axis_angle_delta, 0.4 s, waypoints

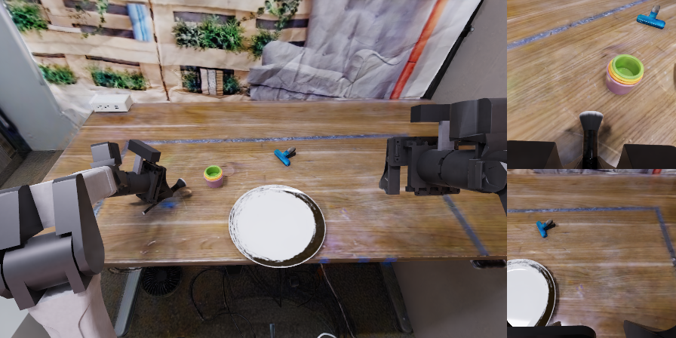R 339 -247 229, 75 1 -66, 0 -100 -2, 74. L 493 295 40, 60 -54 -59, -63 -77 7, 14. Camera -5 61 641, 70 -2 -71, -4 -100 0

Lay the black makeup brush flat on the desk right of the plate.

right position: 0.0 0.0 0.0
left position: -0.2 -8.4 10.4; rotation: 0.82 -0.30 -0.49 35.4; gripper: 0.0
